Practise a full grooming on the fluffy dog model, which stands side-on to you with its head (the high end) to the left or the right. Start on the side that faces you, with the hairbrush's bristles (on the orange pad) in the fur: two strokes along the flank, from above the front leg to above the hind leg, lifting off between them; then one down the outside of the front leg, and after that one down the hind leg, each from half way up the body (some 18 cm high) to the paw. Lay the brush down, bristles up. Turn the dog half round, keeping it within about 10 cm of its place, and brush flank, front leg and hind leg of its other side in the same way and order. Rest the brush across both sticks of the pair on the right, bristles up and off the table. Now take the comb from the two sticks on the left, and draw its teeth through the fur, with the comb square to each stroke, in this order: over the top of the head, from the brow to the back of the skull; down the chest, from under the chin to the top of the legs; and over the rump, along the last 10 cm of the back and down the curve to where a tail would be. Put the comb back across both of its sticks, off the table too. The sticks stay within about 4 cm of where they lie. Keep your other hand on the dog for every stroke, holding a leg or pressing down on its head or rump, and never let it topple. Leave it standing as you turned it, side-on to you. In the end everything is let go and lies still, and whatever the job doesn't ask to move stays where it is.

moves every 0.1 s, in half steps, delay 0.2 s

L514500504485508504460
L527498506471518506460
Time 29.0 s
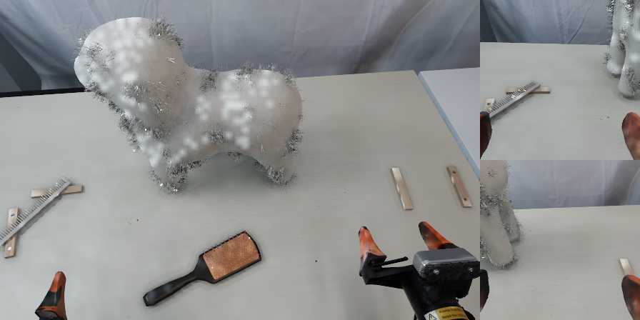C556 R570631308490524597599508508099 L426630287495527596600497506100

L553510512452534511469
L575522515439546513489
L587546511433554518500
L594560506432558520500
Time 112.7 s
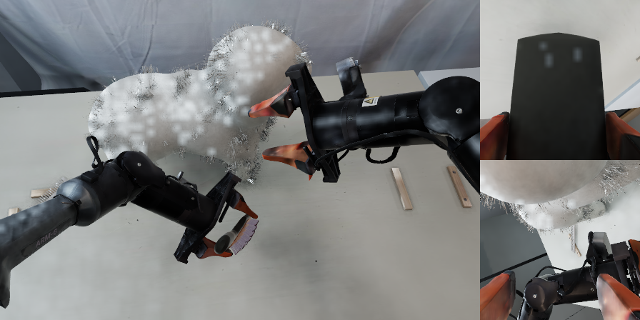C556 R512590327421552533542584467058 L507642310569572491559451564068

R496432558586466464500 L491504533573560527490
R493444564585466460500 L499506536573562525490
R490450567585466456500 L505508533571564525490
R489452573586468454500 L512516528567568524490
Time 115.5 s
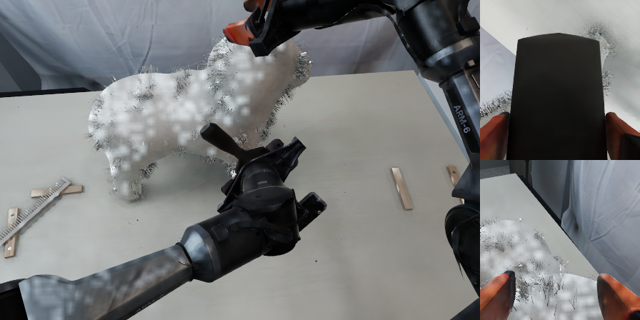C556 R504573363425550544546491588058 L513625334500565576427552456068

L510496501504504501490
L510496501
L510496501
L508498501
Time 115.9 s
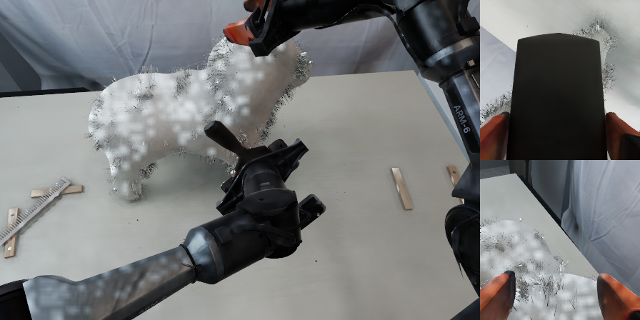C556 R504573363425550544546491588058 L513624334499563578425551458068

L506498503
hold
hold
hold
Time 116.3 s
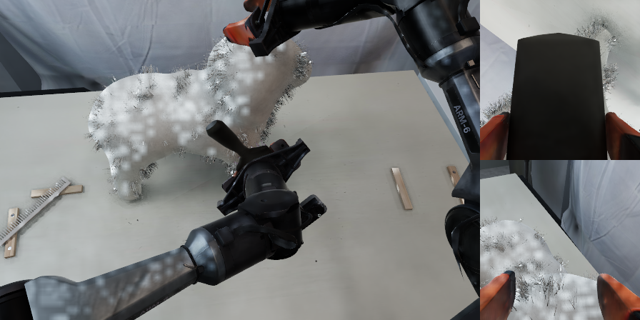C556 R504573363425550544546491588058 L513624334499562578424550459068

hold
R500528502494496497500
R501554504491492495500
R502558502493492495500
R502550502494496499500
R500538502
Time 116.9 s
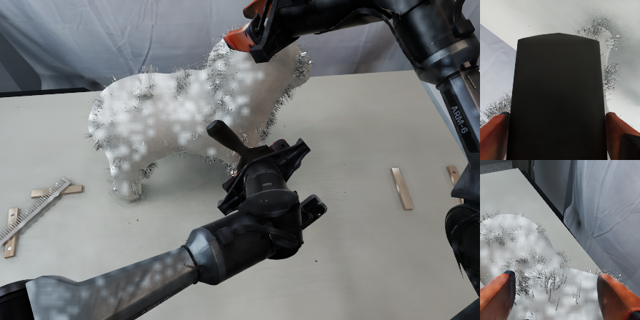C556 R504577363426552541544491590058 L513624334499562578424551459068

R502526502
R502534502 L498502514504506503490
R502544502 L496502528507512505490
R502542502494500497500 L496504540509518509490
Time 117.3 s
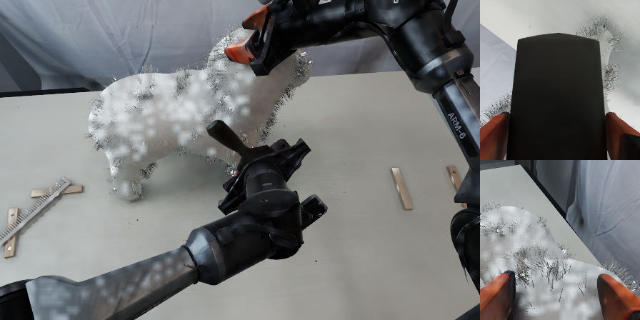C556 R504581363425551541543491590058 L514624334500562578424551460068

R502542502493500495500 L491506551508520511490
R502542500491498495500 L478508541502520514490
R502542500489498494500 L466512525498520516490
R502542500489498494500 L449514507490516515490
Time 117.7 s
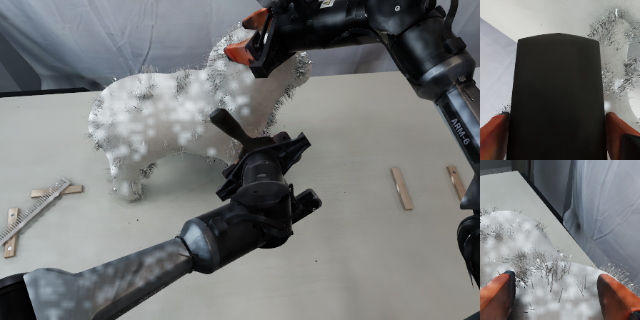C556 R504581363424548543544490589059 L514624340506559581419550470068

R502542500489498492500 L432512494482512514490
R502540500489498492500 L418496494482510512490
R502538500491498495500 L408482495484512510490
R500536502491498495500 L403470500491512509490
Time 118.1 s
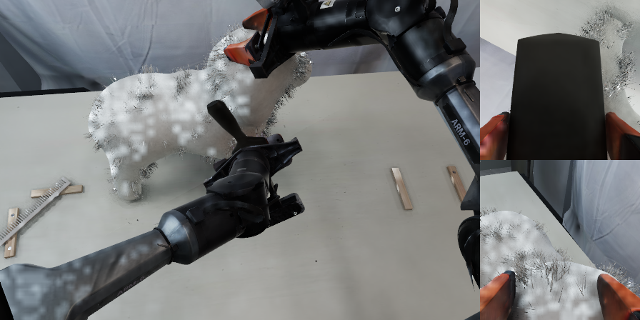C556 R504581363424548544544490589059 L510626340513563576412543479068

R502534502491498495500 L402460504497514510490
R502532502491498495500 L404464504502512514490
R502534502491498495500 L407474503505512519490
R502534502491498495500 L402488504505504521490
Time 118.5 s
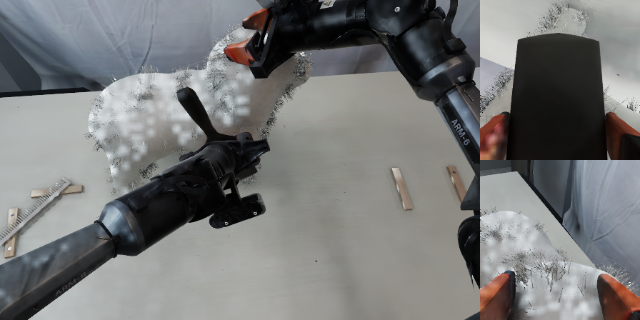C556 R504581363424548544544490589059 L497623339515569571408535485068

R502532502491498495500 L396496507503496521490
R502532502491498495500 L391496510502488516490
R502532502491498495500 L387496514504482517490
R502532502491498495500 L381496509502484525490
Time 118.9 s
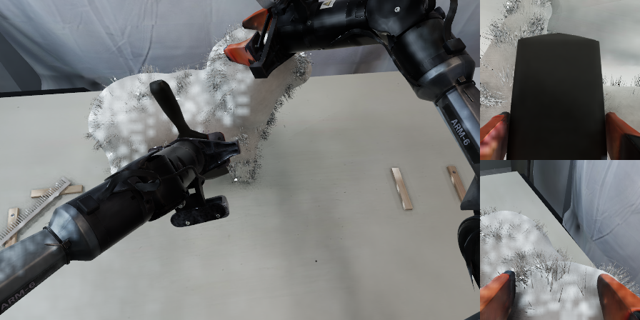C556 R504581363424548544544490589059 L485621338512569571404527489068

R502532500491498495500 L378496504502484531490
R500532498491498495500 L383498497502492545490
R500534498491498493500 L390498494502502557490
R500534498491496493500 L400502492500510567490
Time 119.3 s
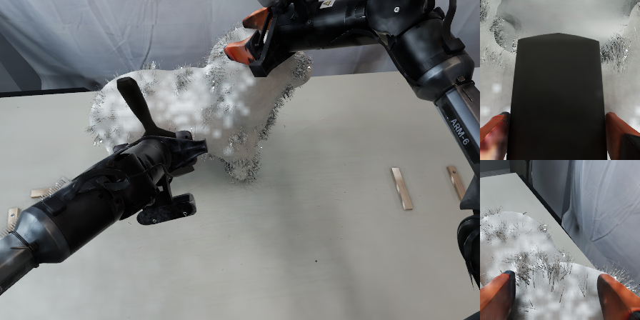C556 R504581364424547544545490589059 L470620339499569572403515484068

R500532498491496493500 L402502494500510569490
R501532496491496493500 L407498499505508565490
R501532496491496493500 L410492505509506560490
R501532496491496493500 L424496493507504551490
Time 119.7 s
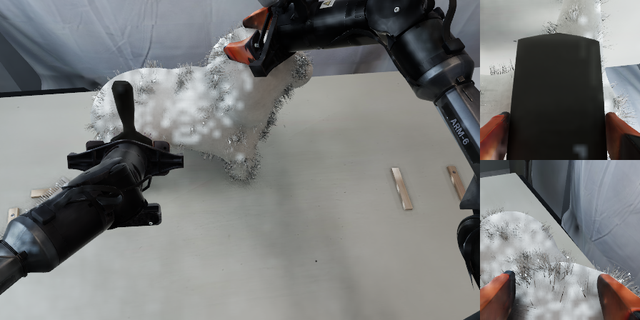C556 R504581364424547544545490589059 L457621338483565574402484491068

R501532496491496493500 L440498479504504545490
R501534496491496493500 L451504444496502540490
R501532496491496493500 L460510415491502535490
R501532496491496493500 L513510423500494498490
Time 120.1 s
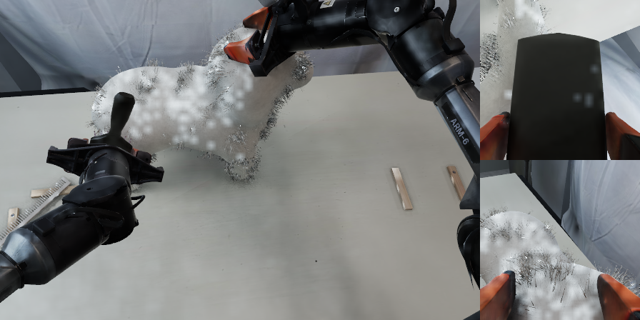C556 R504581364424547544546491588059 L448621337470556577409458496068

R501532496493496493500 L561506444509488463490
R501532496493496493500 L615502474517478424490
R501532496491496493500 L643500490516472403490
R501530496493496493500 L663500502511466398490
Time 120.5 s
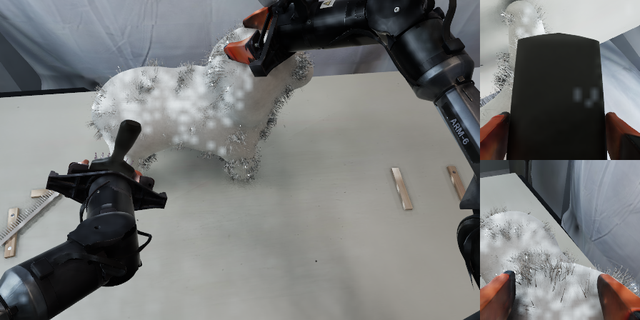C556 R504581364424547544546491589059 L453621327472556578408461494068

R501532496493496493500 L671508505505464400490
R501532496493496493500 L672516501497464413490
R501532496493496493500 L670522496491466422490
R501530496493496493500 L654516510493472438490
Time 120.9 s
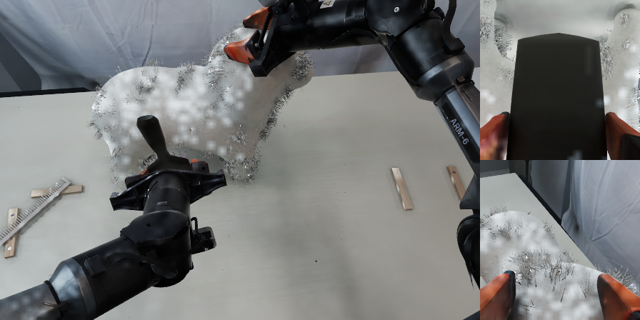C556 R504581364424547544546491589059 L480621328490560580404515477068

R501530496493496493500 L636510526497474453490
R501530496493496493500 L598504532501478468490
R501530496493496493500 L571504528501482478490
R501530496493496493500 L532504515500488488490
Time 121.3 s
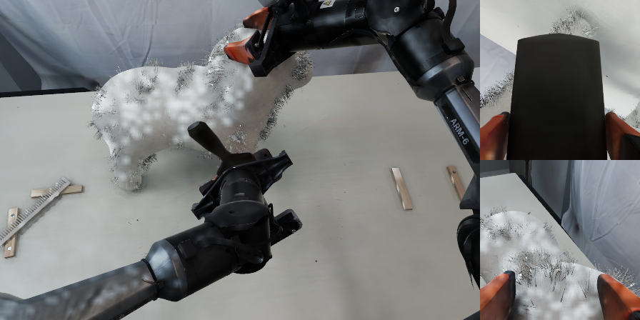C556 R504581364424547544546491589059 L508623331502562578418546466068

R501530496493496493500 L510504503499492496490
R501530496493496493500 L496506497498494500490
R501530496493496493500 L495504495498494500490
R501530496493496493500 L495504495498494500490
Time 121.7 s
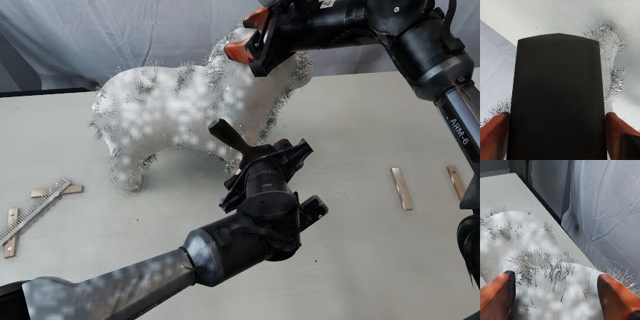C556 R504581364424547544546491589059 L515623335503561579423552463068

R501532496493496493500 L494504497
R501532496493496493500 L494502497
R501530496493496493500 L496502497
R501530496493496493500
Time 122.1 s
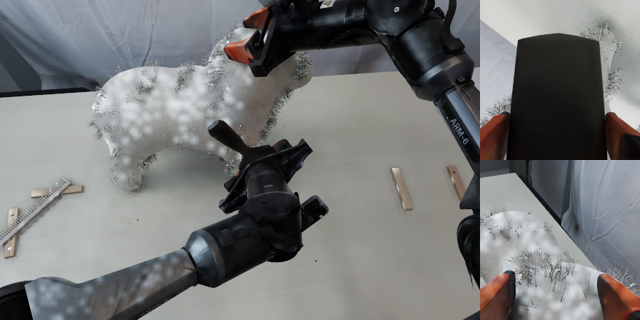C556 R504581364424547544546491589059 L514624334501561579424552461068

R501530496493496493500
R501530496493496493500
R501530496493496493500
R501530496493496493500
R501530496493496493500 L492502501500510502490
R501530496493496493500 L482504501499520504490
R501530496493496493500 L483504518503526508490
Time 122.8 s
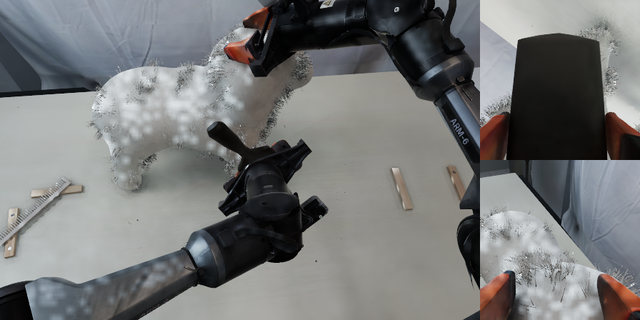C556 R504581364424547544546491589059 L514624334500561579424551460068

R501530496493496493500 L488498541506526511490
R501532496493496493500 L498492558510526514490
R501532496493496493500 L501490565514528514490
R501530496493496493500 L485496544506526515490
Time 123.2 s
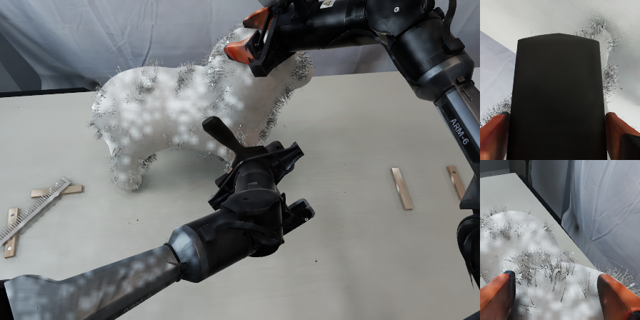C556 R504581364424547544546491589059 L511626337506562578418548468068

R501530496493496493500 L469500522498522516490
R501530496493496493500 L449502505489518517490
R501530496493496493500 L429502500484516516490
R501530496493496493500 L421486503488518514490
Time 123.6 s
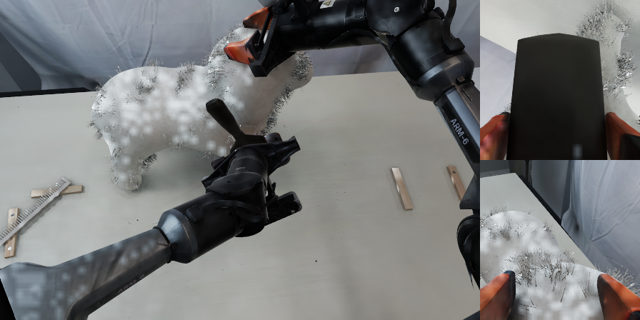C556 R504581364424547544546491589059 L510626342512562578412543480068

R501530496493496493500 L420468509490520511490
R501530496493496493500 L415460512500522514490
R501530496493496493500 L415456512509524522490
R501532496493496493500 L412468509513516522490
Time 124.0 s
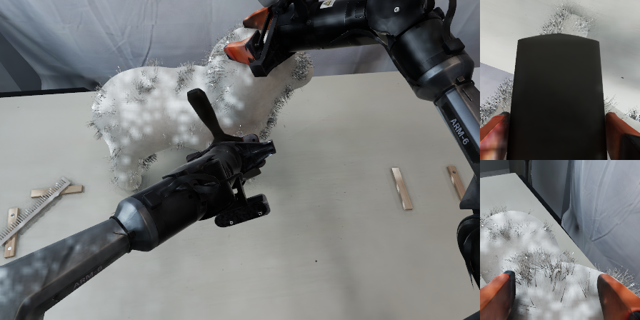C556 R504581364424547544546491589059 L499625340514570570407533486068

R501532496493496493500 L406480509513508522490
R501530496493496493500 L403490514511498520490
R501530496493496493500 L404490520511494520490
R501530496493496493500 L402490524511490522490
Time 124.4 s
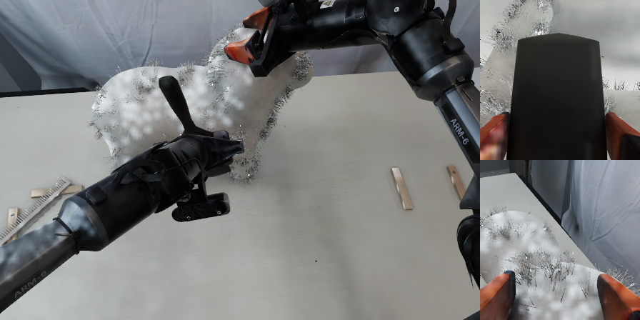C556 R504581364424547544546491589059 L486622340512570571403523494068

R501530496493496493500 L395488525510488526490
R501530496493496493500 L388488520511490536490
R499530494493496493500 L389490514508494544490
R499532494491496493500 L396494505506502553490
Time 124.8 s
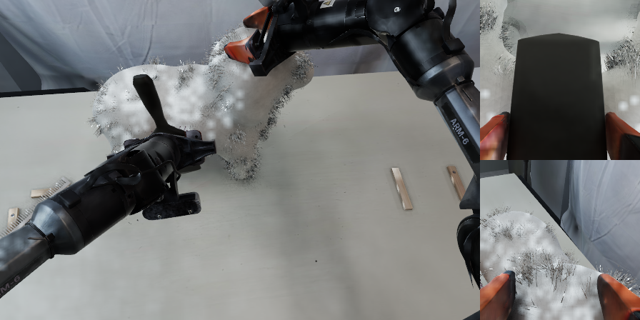C556 R504581364424547545546490588059 L473621342501568573401512490068

R499530494491496493500 L396496503506506559490
R499530494491494493500 L403496498507510562490
R499532494491494493500 L409494497509510560490
R499532494491494493500 L417488516511514560490
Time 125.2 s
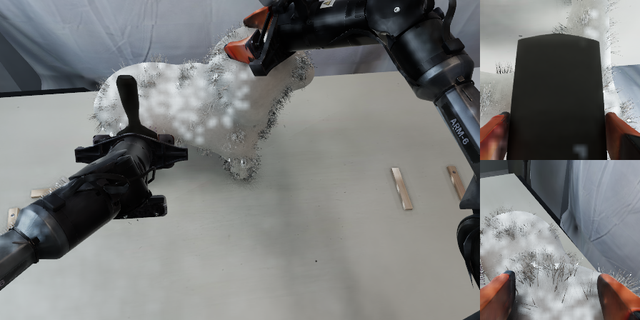C556 R504581364424547545546490588059 L459622342485565575401487491068

R499532494491494493500 L424484537513518561490
R499532494491494493500 L441494504507518551490
R499534492491494493500 L457508463500516544490
R499534492491494493500 L480516426496512528490
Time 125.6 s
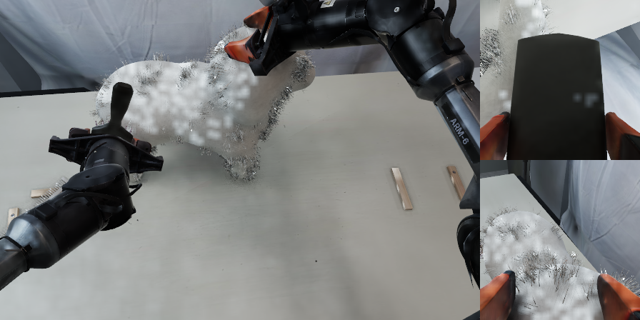C556 R504581364424547545546491588059 L446620344472554580409459496068

R499532494491494493500 L495510410500508516490
R499532494491494493500 L558498432503498476490
R499532492491494493500 L617488456507492440490
R499532494493494493500 L662478481502486417490
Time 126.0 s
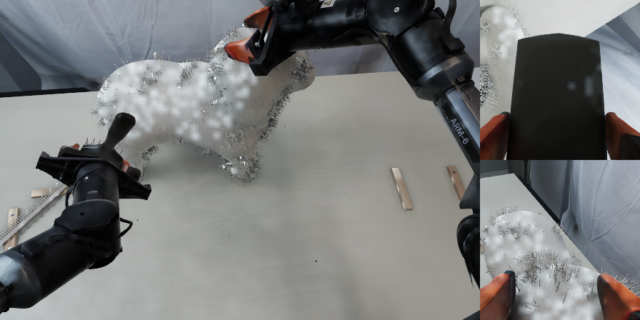C556 R504581364424547545546491588059 L445622334471551581415448502068

R499532494493494493500 L677472493497482413490
R499532494491494493500 L674474501489480424490
R499532494493494493500 L667476504485480433490
R499532492493494493500 L651482504487482448490
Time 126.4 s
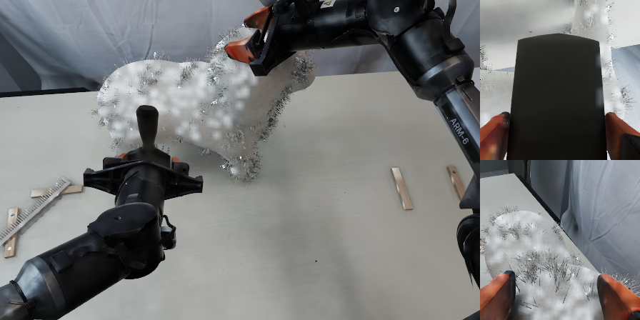C556 R504581364424547545546491588059 L471618331489558581401488495068

R499532494493494493500 L637484502488484458490
R499530494493494493500 L607490499490488472490
R499530494493494493500 L583494498493492481490
R499530494493496493500 L545498498495496491490
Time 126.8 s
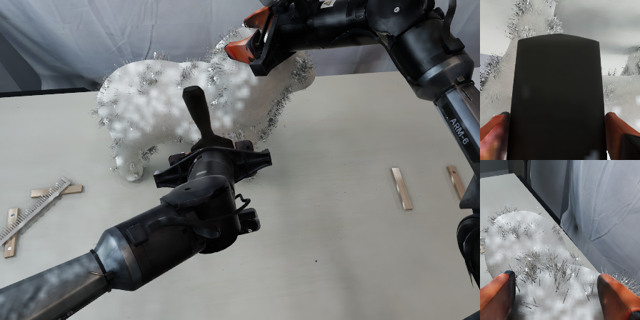C556 R504581364424547545546491588059 L497614332500564577403518485068

R499532494493494493500 L518502501
R499530494493494493500
R499530494493494493500
R499530494493494493500
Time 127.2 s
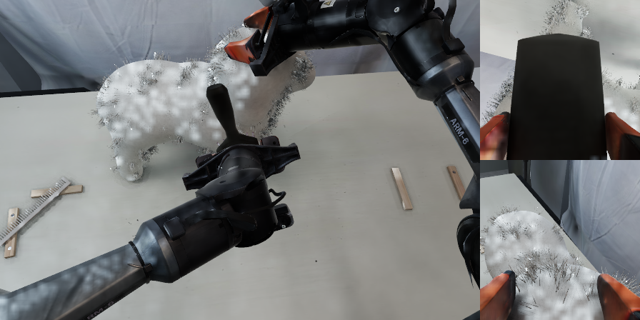C556 R504581364424547545546491588059 L505614331502566575405524482068

R499532494493496493500
R499532494493496493500
R499530494493494493500
R499530494493494493500
R499530494493496493500
R499530494493496493500
R499530494493494493500
R499530494493494493500
R499530494493494493500 L491502505501514510490
R499530494493496493500 L483504508499526520490
R499530494493496493500 L477504519504532531490
R499530494493494493500 L478496527509532534490
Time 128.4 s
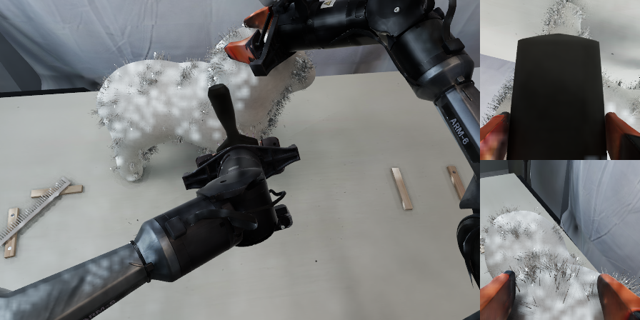C556 R504581364424547545546491588059 L504614332502567575403520484068

R499530494493494493500 L489486537518526531490
R499530494493496493500 L496478544526518528490
R499532494491496493500 L504488543525512520490
R499530494493494493500 L509506538522506517490
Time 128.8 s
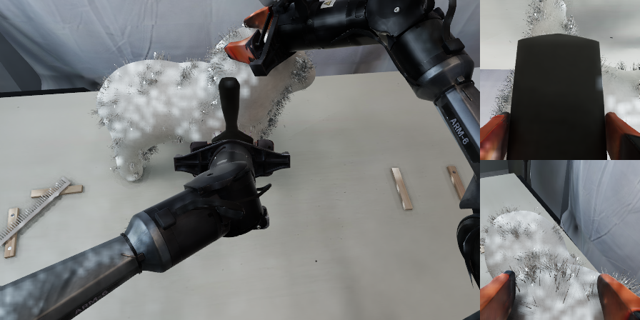C556 R504581364424547545546491588059 L501614336502564577400504500068

R499530494493494493500 L511536524511496508490
R499532494491496493500 L510560514502490502490
R499532494491496493500 L510576512505488507490
R499532494491494493500 L506580513512490516490
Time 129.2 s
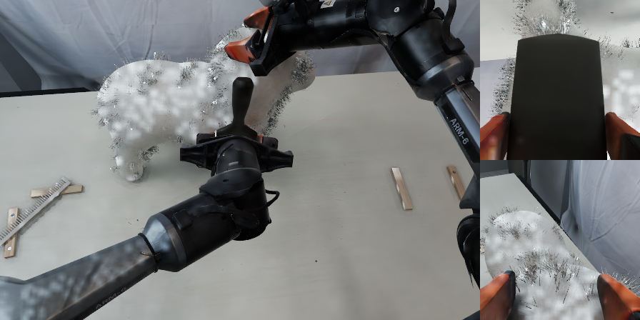C556 R504581364424547545546491588059 L503616340499558582400496502068

R499532494491494493500 L504574515523494524490
R499532494491496493500 L504566515529496524490
R499532494491496493500 L501564518528500516490
R499532494491494493500 L499564522523502507490
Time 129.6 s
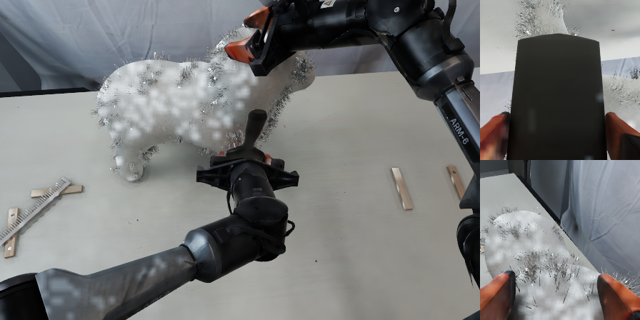C556 R504581364424547545546491588059 L506630340493554584401489499068

R497532493491494493500 L499568522517502496490
R499532494491496493500 L501570518514504490490
R499532494491496493500 L502568527512502484490
R499532494491496493500 L501562536511500479490
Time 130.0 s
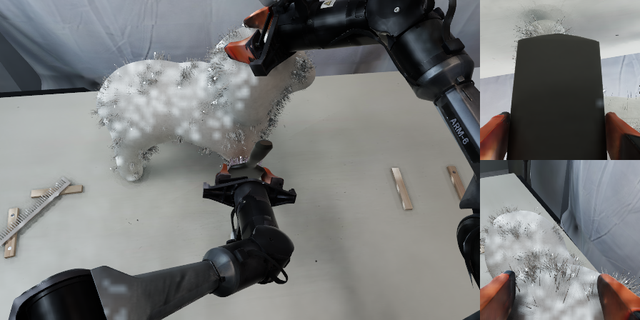C556 R504581364424547545546491588059 L507643341492545589401485498068

R499532494491494493500 L502538502510500489490
R499532494491494493500 L501514468512500500490
R497532492491494493500 L480494441508496511490
R497532492491496493500 L465474424506494517490
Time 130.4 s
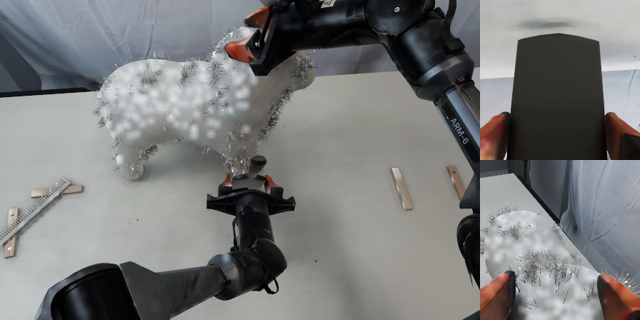C556 R504581364424547545546490588059 L509652342497542591400494499068

R497532492491496493500 L423436448496486516490
R497532492491494493500 L382408481488476512490
R497532492491494493500 L351396498480474511490
R497532492491494493500 L336396500476474513490
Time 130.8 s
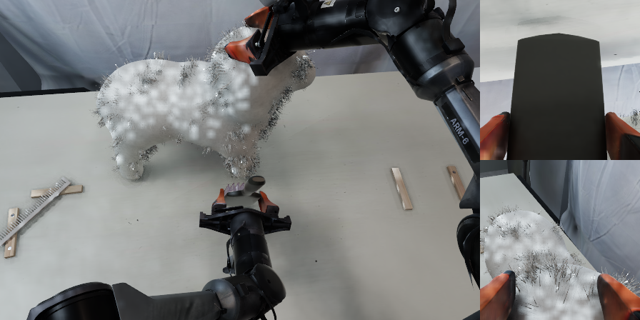C556 R504581364424547545546490588059 L504648333492542590401487497068

R497532492491494493500 L336402488472484514490
R497532492491494493500 L345406480470492512490
R497532492491496493500 L360414474473500508490
R497532492491496493500 L377422470477506507490
